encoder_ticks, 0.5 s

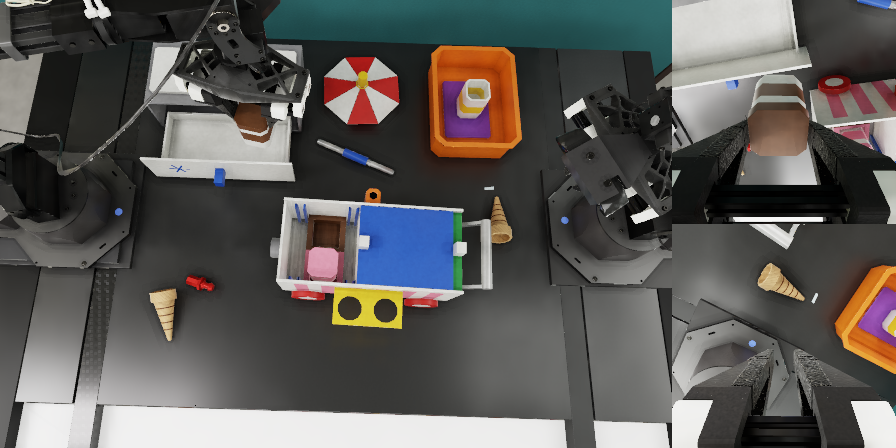R joints 1 -42 35 -1 89 -29, 0 -296 232, 0 17 -98, 86 50 9, 17. L joints 13 -1 2 0 90 -65, 77 125 231, 0 1 -100, -20 -98 -1, 43. Camera -219 13 791, 26 0 -97, 3 -100 1
2061,1568,2442,2042,3057,1716,17,2197,2033,2075,2049,3073,1304,43

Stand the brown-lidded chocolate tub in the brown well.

2061,1568,2442,2042,3057,1716,17,2065,2147,1846,2046,3183,1117,0
